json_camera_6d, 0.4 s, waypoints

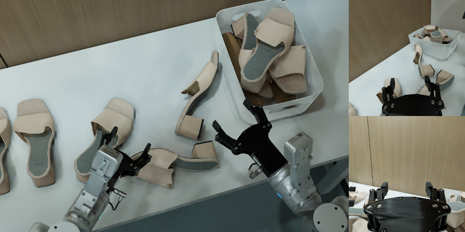R 117 3 894, -59 -75 30, 81 -54 23, 71. L -94 55 957, 39 -69 61, 89 44 -9, 71. Camera 1055, 0 -45 -89
{"right": {"position": [0.117, 0.003, 0.894], "rotation": [0.010, -0.375, -0.927, 0.809, -0.541, 0.228], "gripper": 0.071}, "left": {"position": [-0.094, 0.055, 0.957], "rotation": [0.209, -0.580, -0.787, 0.895, 0.439, -0.085], "gripper": 0.071}}

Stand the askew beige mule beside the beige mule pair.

{"right": {"position": [0.117, 0.003, 0.894], "rotation": [0.010, -0.375, -0.927, 0.809, -0.541, 0.228], "gripper": 0.071}, "left": {"position": [-0.218, 0.117, 1.014], "rotation": [0.223, -0.830, -0.511, 0.918, 0.356, -0.176], "gripper": 0.071}}
